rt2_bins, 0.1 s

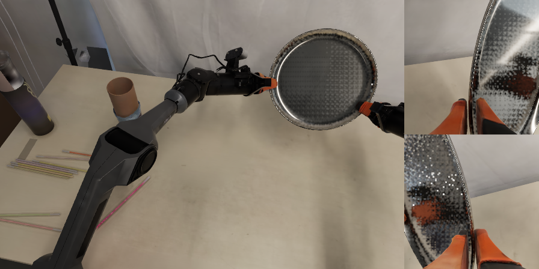R 520 -293 201, 72 59 -37, 27 -73 -63, 6. L 575 -61 192, 46 -85 -26, -55 -51 66, 5. Camera -24 16 725, 59 11 -80, 19 -98 0

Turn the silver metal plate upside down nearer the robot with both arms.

0 128 128 130 126 125 128 255 129 128 129 126 125 128 255
